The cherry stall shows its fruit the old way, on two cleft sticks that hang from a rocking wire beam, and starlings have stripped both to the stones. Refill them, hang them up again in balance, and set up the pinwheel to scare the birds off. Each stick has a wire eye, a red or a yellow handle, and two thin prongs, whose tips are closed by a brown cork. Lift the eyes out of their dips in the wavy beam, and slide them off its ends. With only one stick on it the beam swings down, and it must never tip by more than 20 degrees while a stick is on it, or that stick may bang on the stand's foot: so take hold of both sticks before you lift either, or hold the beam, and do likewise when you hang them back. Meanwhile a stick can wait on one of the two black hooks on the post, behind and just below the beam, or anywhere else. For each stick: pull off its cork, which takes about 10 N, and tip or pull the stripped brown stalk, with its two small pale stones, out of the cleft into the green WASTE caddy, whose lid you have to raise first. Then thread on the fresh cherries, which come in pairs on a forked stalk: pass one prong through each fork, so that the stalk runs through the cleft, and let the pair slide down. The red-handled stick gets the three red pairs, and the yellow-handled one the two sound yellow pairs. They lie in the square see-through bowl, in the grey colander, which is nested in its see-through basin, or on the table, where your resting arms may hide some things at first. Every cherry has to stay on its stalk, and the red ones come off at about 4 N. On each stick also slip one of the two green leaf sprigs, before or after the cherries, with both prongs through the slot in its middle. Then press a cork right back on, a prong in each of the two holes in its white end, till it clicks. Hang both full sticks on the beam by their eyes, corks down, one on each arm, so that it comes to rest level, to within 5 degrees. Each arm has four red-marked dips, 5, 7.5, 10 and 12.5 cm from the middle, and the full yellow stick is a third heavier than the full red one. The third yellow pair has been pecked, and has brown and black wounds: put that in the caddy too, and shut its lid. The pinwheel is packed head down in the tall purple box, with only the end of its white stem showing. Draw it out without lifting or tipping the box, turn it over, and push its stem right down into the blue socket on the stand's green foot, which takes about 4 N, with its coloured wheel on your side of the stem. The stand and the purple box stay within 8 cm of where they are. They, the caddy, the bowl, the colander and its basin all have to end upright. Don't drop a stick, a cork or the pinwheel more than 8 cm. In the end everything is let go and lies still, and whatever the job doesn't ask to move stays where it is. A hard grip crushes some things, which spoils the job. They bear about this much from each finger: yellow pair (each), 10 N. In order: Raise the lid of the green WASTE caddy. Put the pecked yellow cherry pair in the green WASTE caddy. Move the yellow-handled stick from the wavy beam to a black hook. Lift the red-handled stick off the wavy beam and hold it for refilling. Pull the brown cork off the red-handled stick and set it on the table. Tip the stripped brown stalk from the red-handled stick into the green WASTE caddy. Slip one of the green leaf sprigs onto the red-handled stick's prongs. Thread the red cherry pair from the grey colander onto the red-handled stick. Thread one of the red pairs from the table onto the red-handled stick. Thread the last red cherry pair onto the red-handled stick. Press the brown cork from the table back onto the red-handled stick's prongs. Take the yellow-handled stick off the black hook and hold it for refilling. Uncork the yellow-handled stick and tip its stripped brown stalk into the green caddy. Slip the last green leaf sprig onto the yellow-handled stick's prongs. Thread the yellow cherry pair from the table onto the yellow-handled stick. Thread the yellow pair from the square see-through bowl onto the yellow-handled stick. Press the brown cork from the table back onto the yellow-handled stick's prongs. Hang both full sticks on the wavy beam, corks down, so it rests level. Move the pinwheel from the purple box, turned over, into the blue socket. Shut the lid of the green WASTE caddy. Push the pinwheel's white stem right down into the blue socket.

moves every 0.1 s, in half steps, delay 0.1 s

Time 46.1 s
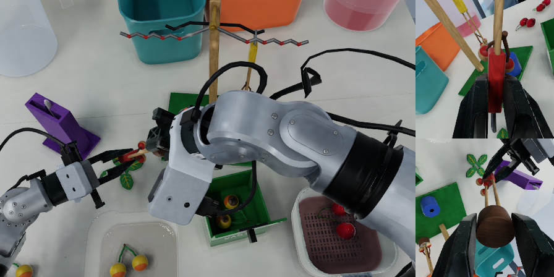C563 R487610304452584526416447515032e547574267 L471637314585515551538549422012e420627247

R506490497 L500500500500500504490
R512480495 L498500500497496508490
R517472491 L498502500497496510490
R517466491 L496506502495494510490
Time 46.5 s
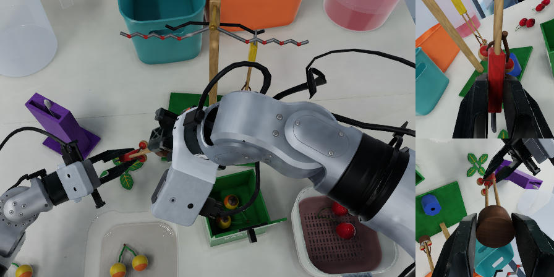C563 R489608303453584526416448515031e548574266 L472636314585516551537551422012e420626247

R519462492 L492512503493494505490
R519460492 L488518505493494505490
R517460493 L486522505491494505490
R516458495504504504490 L481528506489492507490
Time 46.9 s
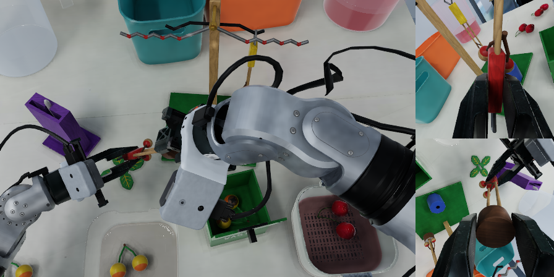C563 R492604302453584527416449515031e549574265 L472635314584517551537552423012e419625247

R509470491 L488518501494496503490
R505484492
R502490500 L498500500502500498490
R501492508 L500498500502502496490
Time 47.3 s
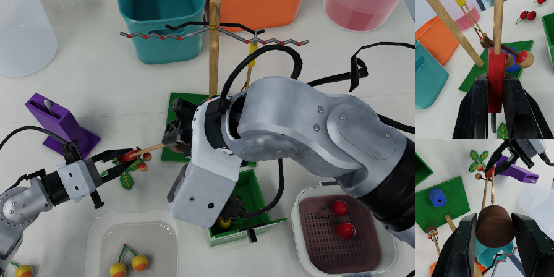C563 R494601302453584528416448516031e550573264 L471638314583520553538550422011e419625247

R499494508
R499496510 L502496500503504494490
R501498510 L502494500505506490490
R501498508 L502494500505504492490
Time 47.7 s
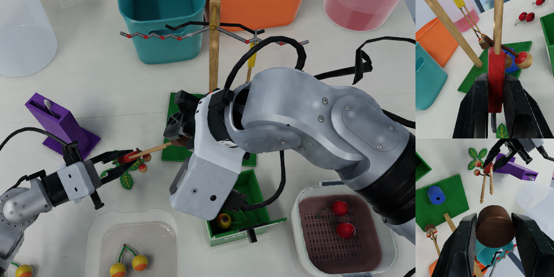C563 R494600304452583527417447516031e550573264 L471638314584517551537550421011e419626247

R500498504 L500494502505502494490
L498494502
L498496502
hold
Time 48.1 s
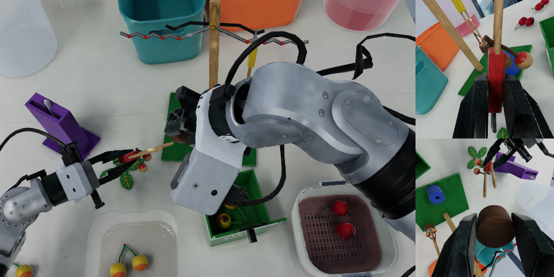C563 R494600304452583527417447516031e550574265 L471638314585515550537550422011e420627247

L502496500
hold
hold
hold
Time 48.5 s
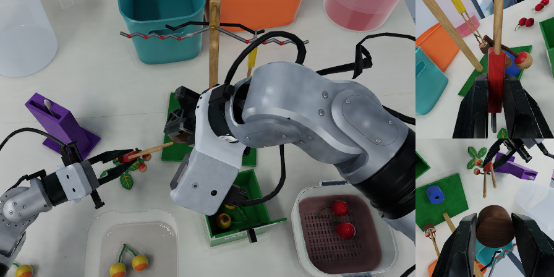C563 R494600304452583527417447515031e550574265 L471637314585514550537550422011e420627247

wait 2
R519522510494512495490 L504494502511496511490
R538542520487526493490 L508488505522494522490
R535540517487524493490 L506492503518496522490
R540546520487528493490 L506492503520494524490
R546552522485532493490 L508488505524492526490
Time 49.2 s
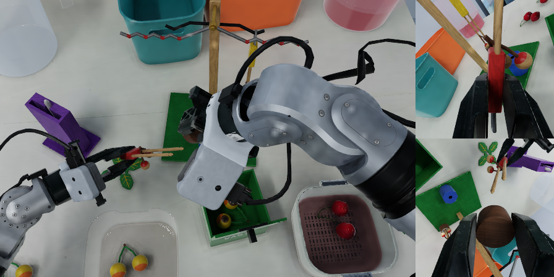C563 R499606306458587527418451529031e551575265 L472635315582517555535562429011e419625247

R539542518486526495490 L506490503520496522490
R538544520487528493490 L508490505522496522490
R542550522485532493490 L505488507526492526490
R536542519489528493490 L504492504522494522490
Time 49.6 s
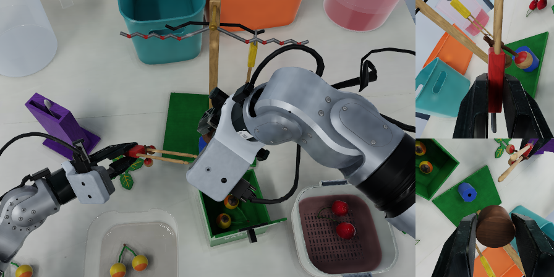C563 R506614309467591526422459547031e552576265 L474633315578519560527575440011e418623246

R540542520488528495490 L504490504522494524490
R546548522487532493490 L505488507526492526490
R536540519488526495490 L506490505520494522490
R538540522489528493490 L506492505522494522490
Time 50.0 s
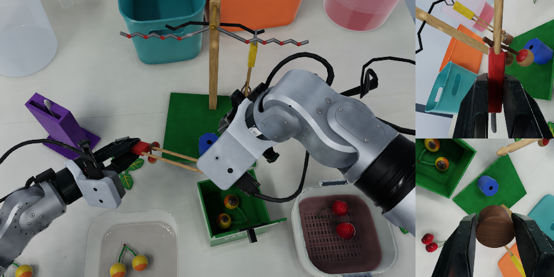C563 R513621312475594523430466563031e553578266 L475631316573520565519585452011e417622246

R544546524487532493490 L505490507526492526490
R536538519489526493490 L504494504522494522490
R538540520488528495490 L502492504522492524490
R542546522487532493490e498524518 L503490506526492526490
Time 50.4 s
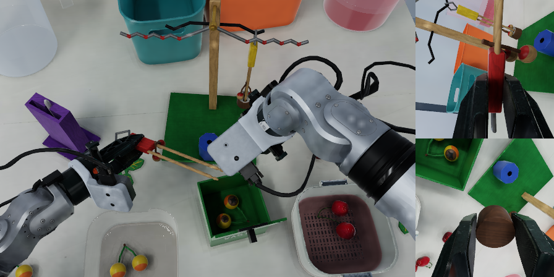C563 R519628315482596520439473575031e552581268 L476629317569520570511592463011e417621247

R535538517488526495490 L504492504520494522490
R534532521490526495490 L504492504522494524490
R538534526491528493490 L508490505526494528490
R534532521491524493490 L506492505522496524490
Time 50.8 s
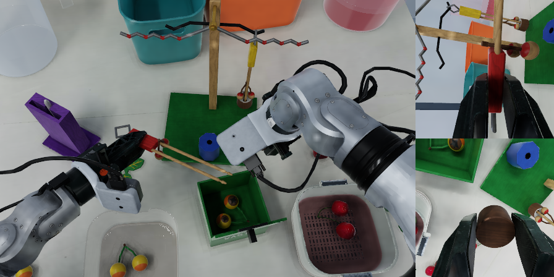C563 R526637318490599513454484587031e551585272 L478627317564519574496598478011e417620248

R540534520491528493490 L505492507522496524490
R546542522487532493490 L510492505524498528490
R537534517488526495490 L508492505520498524490
R540534520490530495490 L510494503520500526490
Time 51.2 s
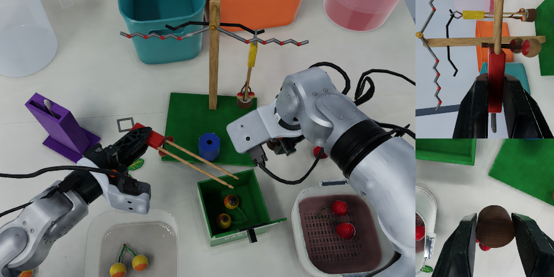C563 R531644320495600507466492594031e548589276 L480625318562518577484598489011e418619249

R544540522489534493490 L512492503521500530490
R537534517489526493490 L510494503520500524490
R533538517492522495490 L508496503516500524490
R533550515494520497490 L510498503516502524490
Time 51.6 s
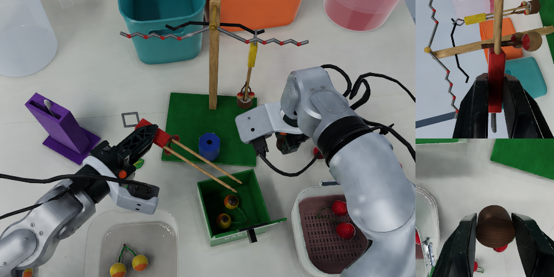C563 R537651323499600501481499598031e544596280 L482625318560518578471596499011e418618251

R531564515492520495490 L514494503518504526490
R521564514498514498490 L516496503517506530490
R511564513502508498490 L520494502519508532490
R509550509 L516498503516506528490
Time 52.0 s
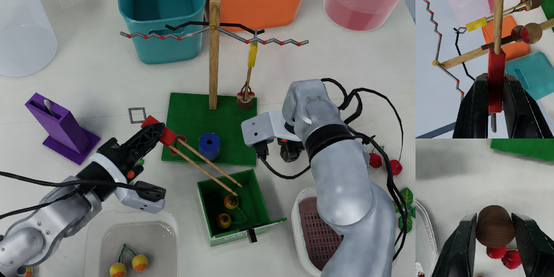C563 R540665323501600495489505599031e540605282 L485623318561520577457590511011e419616254

R505532511 L518498502517508530490
R507518511506502501490 L522496502519510534490
R505508509504500500514 L528496499523512538490
R505498507 L530500497522512540490
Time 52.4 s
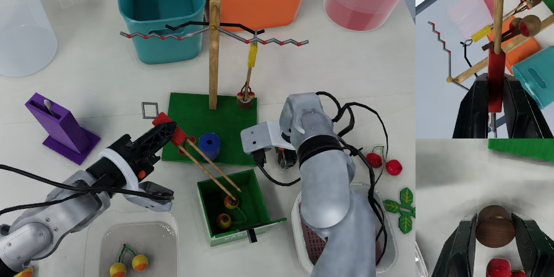C563 R539671324500600496489504599033e538611282 L489621318563522575443579524011e421614257

R505492507504500498517 L535500495524512540490
R506494503502500498508 L537500495525514538490
R506492505 L535502493523514536490
R505490507 L529502495519512532490
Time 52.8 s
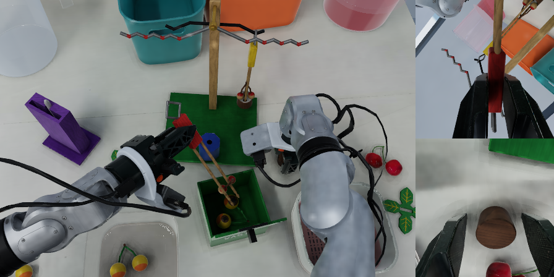C563 R539671324500600496489504599050e538611282 L496621316565526572431560540011e424611262

R508492505 L524502496518510526490
R504496502 L512504501511504515490
L510502503511502513490
L510500503511502513490
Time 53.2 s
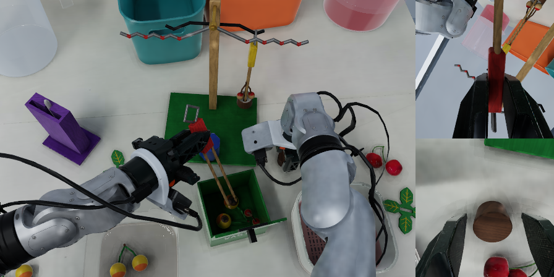C563 R540670324501600497489503599050e538611282 L499621315566528570428550548011e426609264

L514498501511504515490
L512500501511504515490
L512498501511504513490
L510498503509504511490
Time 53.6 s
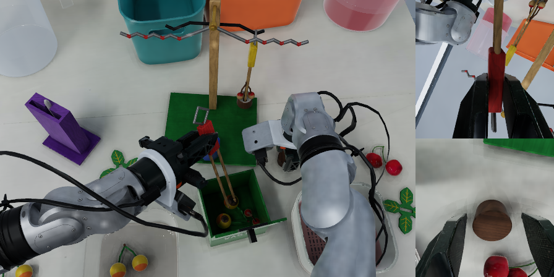C563 R540670324501600497489503599050e538611282 L502621314567530568427541554011e427608266

L504498504507500507490
L499500506504498504490
L497500506
L497498506
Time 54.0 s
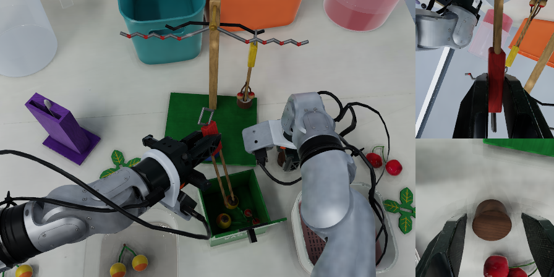C563 R540670324501600497489503599050e538611282 L503621314566531568426538555011e428608266

L497498506
L497498508
L499498506
L500498504
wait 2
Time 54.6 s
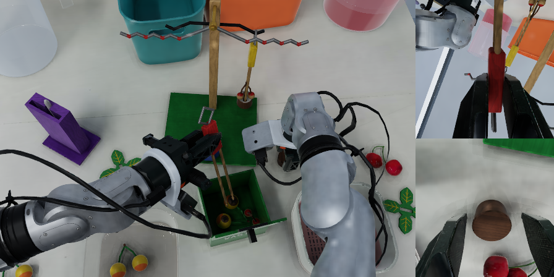C563 R540670324501600497489503599050e538610282 L503621314566531569425537555011e428608266

hold
R506472497 L490500503497496492490
R512442495 L479500506491492485490
R519426488 L471502507486490479490
R513454485 L480496504490492481490
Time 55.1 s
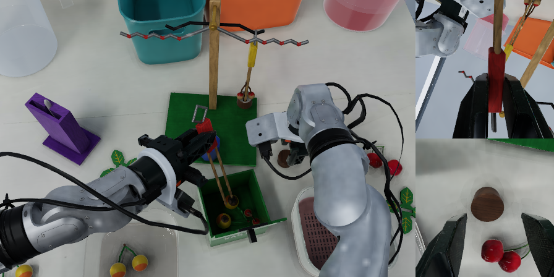C563 R542661325500600499489500599050e542604281 L500622316564529571425544550011e427609265

R520454484498504500500 L480498504488492481490
R526446484500508502500 L475498506486490477490
R532436485502512502500 L469500507484488476490
R532458483503522506500 L465498509483488470490
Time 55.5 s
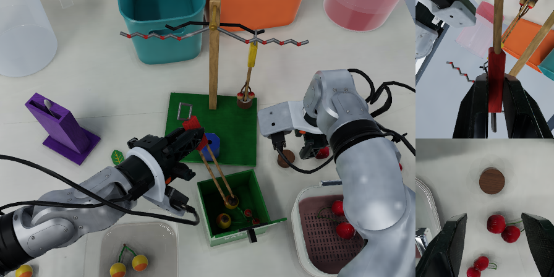C563 R546650323498600501494499600050e548596278 L496622317563528573428556541011e424611262

R536478479507532509500 L463498509481486466490
R540492480511540513500 L461500509479484462490
R534498481513540513500 L463500507479484462490
R532502483515540515500 L466500503478486460490
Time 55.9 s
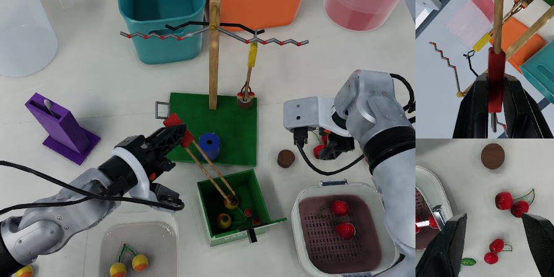C563 R553647319493599508516493599050e555592272 L490623318561524575438574527011e422614258

R532500485515540515500 L468502501478486460490
R530500485515540515500 L470502499478488460490
R527496488515540515500 L472504499480488460490
R529496487515540515500 L472504497478490460490
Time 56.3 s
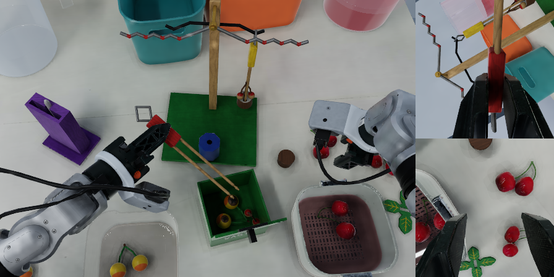C563 R560647316489598519542487590050e562591265 L484625319560521577455589510011e420617254

R531496489517540516500 L474506496478490460490
R531496489517538516500 L478506496476492460490
R529496489517538516500 L480508494473496461490
R529498487515538513500 L482510494471498461490
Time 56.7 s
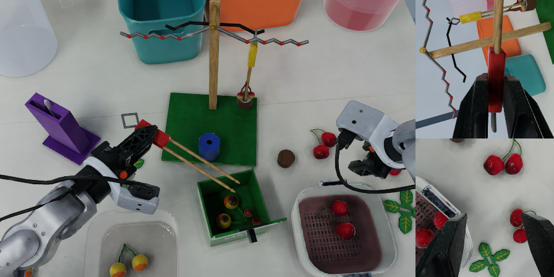C563 R566647313487594532564484575050e566591258 L480626318559519578477597494011e418619250

R531498487515540515500 L482514494471500463490
R531498487513540515500 L485514493469502463490
R533498487515540515500 L487514493469506465490
R533498487515540513500 L489514491467508465490
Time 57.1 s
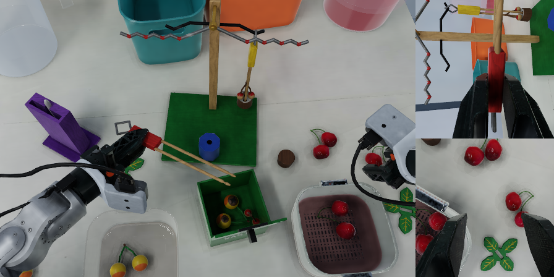C563 R572646311489589543583484554050e569592251 L477629318563521575497597476011e417620248

R533498485515540513500 L491514491467508465490
R532498485513540513496 L491516489467508467490
R534500483511540515500 L491514489467510467490
R534504481507540515500 L491514489467510465490
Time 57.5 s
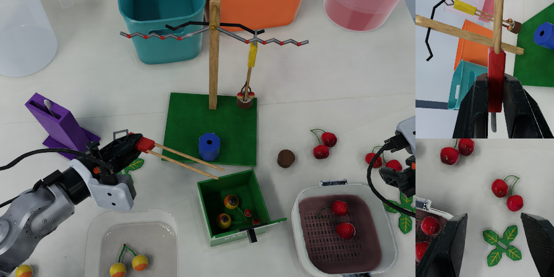C563 R578646309494584553595488530047e571593246 L475632317570522568513590458011e417621247

R536506477505542514500 L491514489465510463490
R535512469499544512500 L491514489465510465490
R533518463493544513500 L491512489467510465490
R526526458481540512500 L491512491467510465490
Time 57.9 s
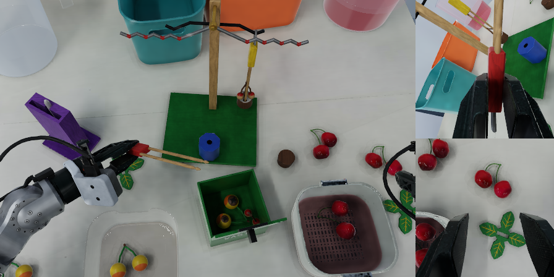C563 R584647305502583555600495504047e572594243 L473635316577522560526575439011e418623247

R522532456475536512500 L491512491467510463490
R516534455469530509500 L491510491469508465490
R510532459469522509500 L491508491475506470490
R505528464471516507500 L493506491478506476490
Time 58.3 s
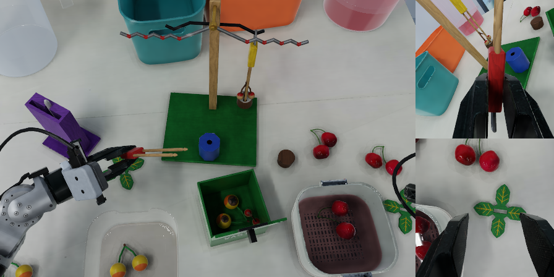C563 R587651298506591540599501484047e571593245 L471637315584517552536555425011e420626247

R505520472482510504500 L495502493487504485490
R502518478486508503500 L496498496493502491490
R502516480486508503500 L500496496
R504518476484508503500 L500496496
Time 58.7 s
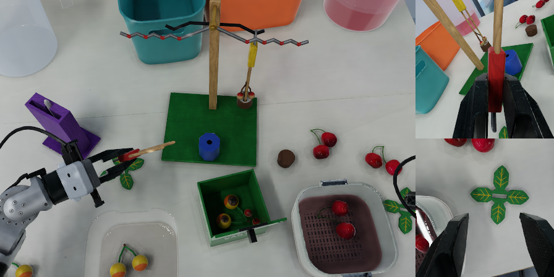C563 R587653295505594533598502479047e571593247 L471638315585516551537551422011e420627248

R502516480484508503500 L500496496
R502518478484508503500 L500496496
R502518480484508503500 L500498496
R504514482488506501500
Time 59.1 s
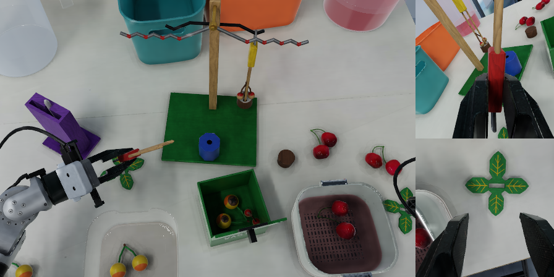C563 R587655293505596526597502474047e570593249 L471637314585515551537550422011e420627247

R501510488492502501500
R501506490
R501506490
R501506492
